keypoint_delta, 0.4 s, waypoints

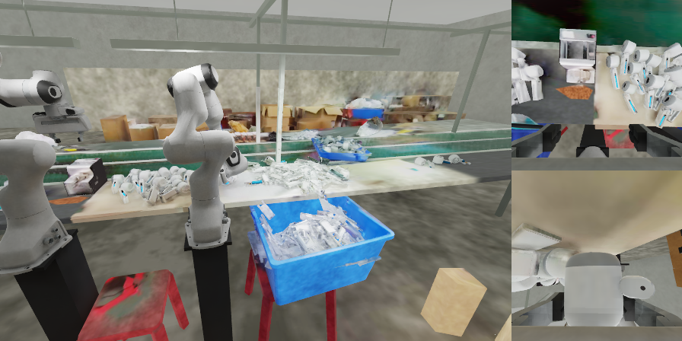R -304 479 1045, -88 20 -44, 45 -3 -89, 54. L -854 244 988, 2 100 2, 97 -2 23, 78. Camera 559, 0 37 93, 100 0 0

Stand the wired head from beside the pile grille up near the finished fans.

R501512500503500494497500505
